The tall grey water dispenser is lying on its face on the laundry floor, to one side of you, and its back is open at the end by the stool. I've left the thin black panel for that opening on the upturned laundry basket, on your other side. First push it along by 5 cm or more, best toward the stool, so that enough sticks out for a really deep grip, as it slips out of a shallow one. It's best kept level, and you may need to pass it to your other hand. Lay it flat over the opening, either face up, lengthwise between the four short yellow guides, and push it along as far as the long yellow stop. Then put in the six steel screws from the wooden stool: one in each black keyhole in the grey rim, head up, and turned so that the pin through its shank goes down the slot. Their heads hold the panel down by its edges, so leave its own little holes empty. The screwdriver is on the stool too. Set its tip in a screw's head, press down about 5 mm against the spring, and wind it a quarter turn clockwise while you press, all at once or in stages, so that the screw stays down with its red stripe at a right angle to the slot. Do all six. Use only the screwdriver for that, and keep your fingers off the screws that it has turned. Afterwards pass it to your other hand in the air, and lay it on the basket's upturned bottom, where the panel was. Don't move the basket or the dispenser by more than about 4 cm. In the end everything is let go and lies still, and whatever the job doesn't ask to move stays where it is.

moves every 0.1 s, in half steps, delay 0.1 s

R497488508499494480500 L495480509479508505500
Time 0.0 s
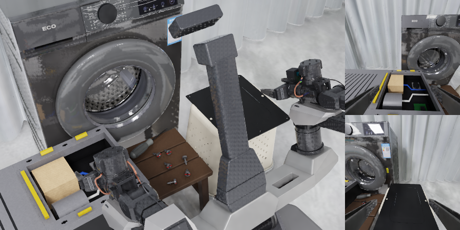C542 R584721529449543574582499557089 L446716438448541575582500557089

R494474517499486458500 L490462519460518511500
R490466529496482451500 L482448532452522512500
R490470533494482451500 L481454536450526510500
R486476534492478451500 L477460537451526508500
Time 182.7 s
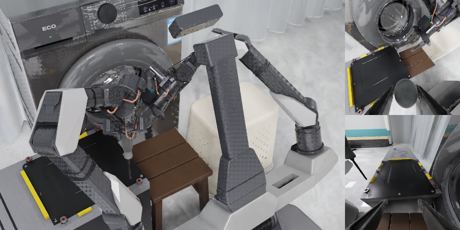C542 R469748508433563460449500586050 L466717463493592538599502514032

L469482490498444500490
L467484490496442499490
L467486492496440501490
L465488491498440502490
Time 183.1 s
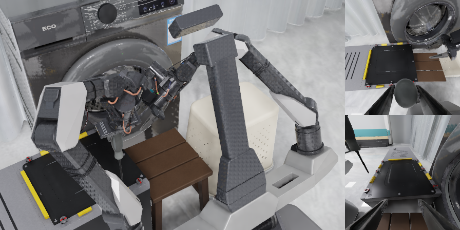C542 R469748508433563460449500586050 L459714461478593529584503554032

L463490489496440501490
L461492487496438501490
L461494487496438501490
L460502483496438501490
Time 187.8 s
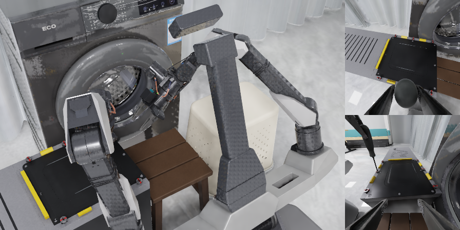C542 R469748508433563460449500586050 L443727451475594522572503570032

L506512487499546490490
L508512487499544490490
L506512487499544490490
L505510489497544490490
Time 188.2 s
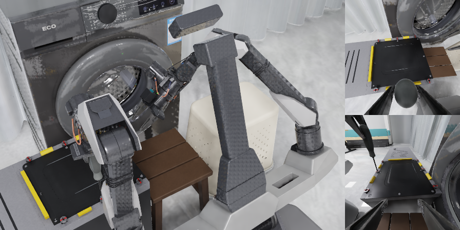C542 R469748508433563460449500586050 L444727452488594531593500538032

L505510489497544490490
L504510488497546490490
L501510490497544490490
L501508492495544489490
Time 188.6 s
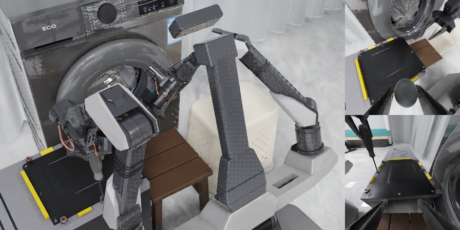C542 R469748508433563460449500586050 L444727451503593536600497501032

L501508492495546489490
L499508492497546490490
L499508492495524493490
L499508492493502495490
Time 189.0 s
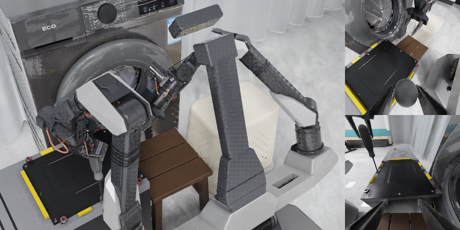C542 R469748508433563460449500586050 L444727451518592534594494467032

L501504494494498497490
L498500498496500499490
L498496498
L498490500500500500490
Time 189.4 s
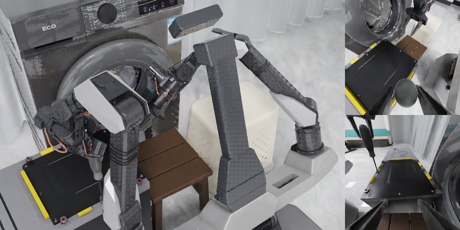C542 R469748508433563460449500586050 L444727452519592533594493467032

L498474498498498500490
L497460496498496500490
L481464492494474503490
L466476486491452507490
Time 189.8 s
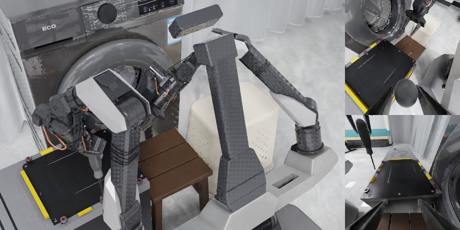C542 R469748508433563460449500586050 L444723451520593531594491468032

L464488481489444509490
L464494479489442507490
L466498482493444507490
L466500480493442507490
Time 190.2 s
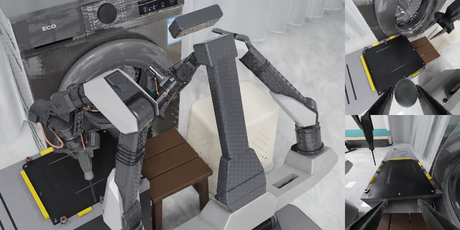C542 R469748508433563460449500586050 L437720447503596529599493511032

L469496478495442509490
L471494478497444510490
L471490478501444510490
L473486478501444510490
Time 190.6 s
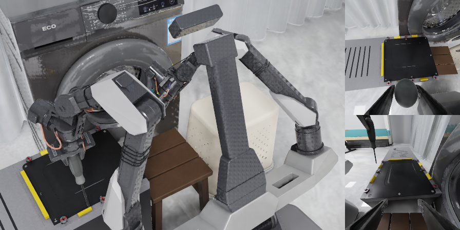C542 R469748508433563460449500586050 L431720443488596524586498550032

L473482478503444510490
L473478478504444513490
L471478476504442513490
L473476476506444513490
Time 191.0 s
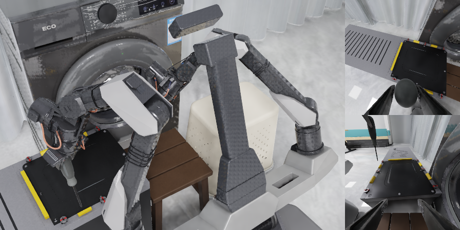C542 R469748508433563460449500586050 L426717439474595518558501581032

L473480474508444515490
L472482470508444515490
L479504473505466511490
L483526476501484506490
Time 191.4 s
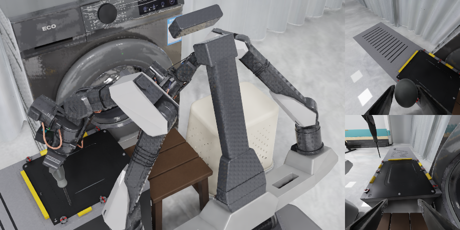C542 R469748508433563460449500586050 L421714434461591511525499597032

L490530483500494502490
L494522487
L495514493
L495512495
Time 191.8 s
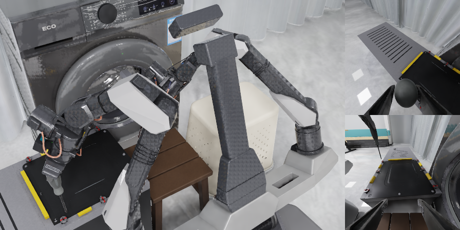C542 R469748508433563460449500586050 L419719431459591509520500598032

L496506498
hold
hold
hold
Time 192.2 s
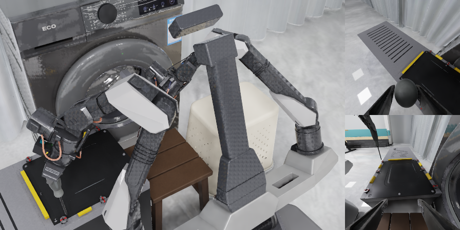C542 R469748508433563460449500586050 L419720431459591509520500598032

hold
L496500498
L494504497
L494508497
L496510498
L496508498
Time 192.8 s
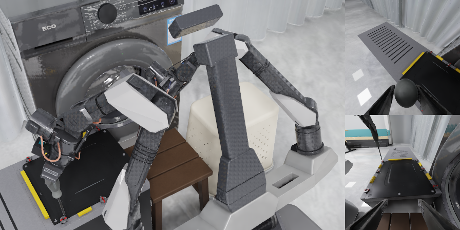C542 R469748508433563460449500586050 L418721430458590509520500598032

L497508496
L497508496
L497510496
L494508497
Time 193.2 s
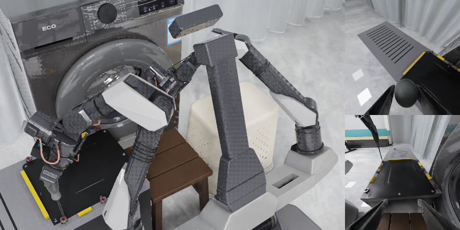C542 R469748508433563460449500586050 L417722430458590509520500598032

L496508498
L498508498
L500510498
L500510500
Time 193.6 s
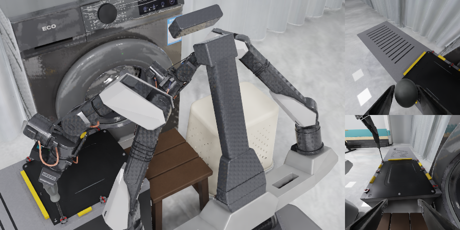C542 R469748508433563460449500586050 L416724429458590509520500598032

L500510500
L504510501
L506512499501500496490
L506508499
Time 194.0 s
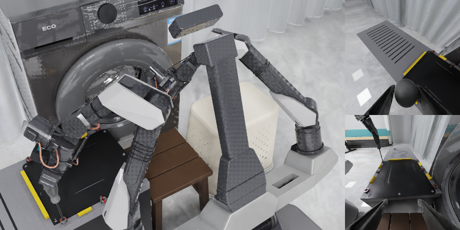C542 R469748508433563460449500586050 L416725429458590509520500598032

L504506499
L504506501
L504506499
L506504499
L506504499
L506504499
L504504501
L504504501
L504502499
L504502499
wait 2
L504504499498498498490
L508508497499498496490
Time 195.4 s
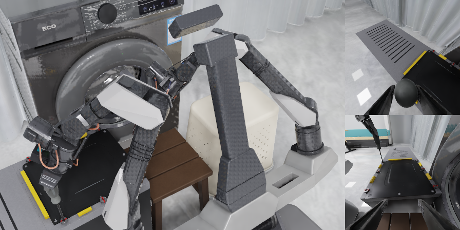C542 R469748508433563460449500586050 L416726429459591509520500598032

L511510495499500494490
L511512495499500494490
L509510495499504494490
L508510497501508494490
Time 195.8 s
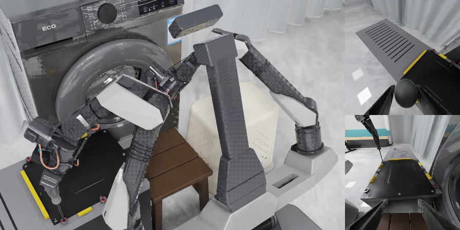C542 R469748508433563460449500586050 L417726429459591509521500598032

L506510497503522494490
L506510497503534494490
L504508497503542494490
L504508497503548494490
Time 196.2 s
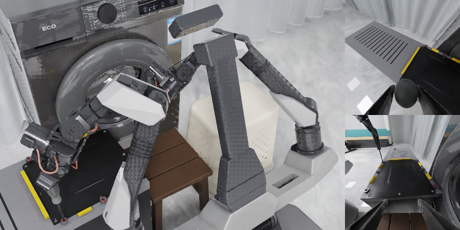C542 R469748508433563460449500586050 L417726429462591518543500590032

L503506494505548495490
L501506494505546495490
L499506494503546494490
L499506496503548494490
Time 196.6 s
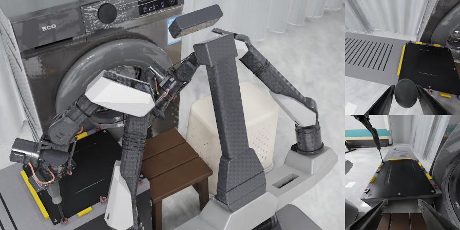C542 R469748508433563460449500586050 L417726429472591532575500566032

L497506496503550494490
L497504496503550494490
L497504496501550494490
L497504496501550494490
